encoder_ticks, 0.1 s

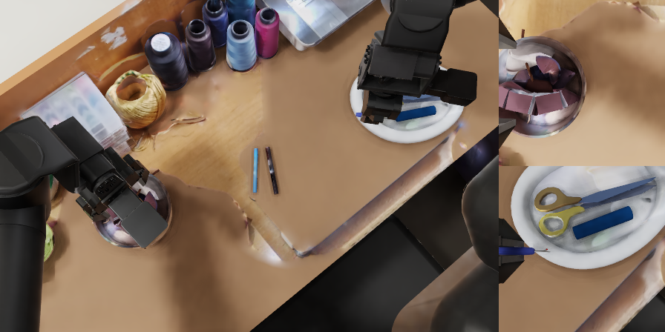R joints -66 -48 95 -108 64 -61 49, 283 -178 69, 0 0 -100, -68 74 0, 9. L joints -65 50 -80 -81 -35 -51 -67, 425 250 119, 0 0 -100, -9 100 0, 69. Camera 152 205 965, 21 -17 -96, -63 -78 0
1297,1500,3125,818,2773,1352,2605,9,1305,2614,1142,1131,1652,1465,1280,69

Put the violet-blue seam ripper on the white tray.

1277,1461,3120,805,2901,1284,2468,0,1303,2624,1144,1123,1656,1461,1278,69
